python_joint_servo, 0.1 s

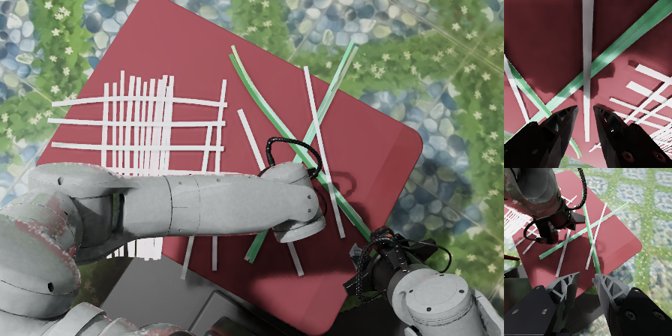R joints -58 -35 7 -110 46 33 -3, 287 -80 160, 24 44 -87, 87 -49 0, 27. L joints 74 -72 -27 -71 78 20 -70, 312 125 28, 19 26 -95, -81 59 0, 23. Camera 127 36 1172, 16 11 -98, 56 -83 0
right.servo_j([-1.018, -0.604, 0.131, -1.921, 0.795, 0.578, -0.060])
right.gripper.move(0.027)
left.servo_j([1.285, -1.263, -0.470, -1.242, 1.364, 0.355, -1.217])
left.gripper.move(0.023)

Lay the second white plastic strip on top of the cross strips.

left.servo_j([1.288, -1.271, -0.471, -1.219, 1.358, 0.351, -1.196])
left.gripper.move(0.024)
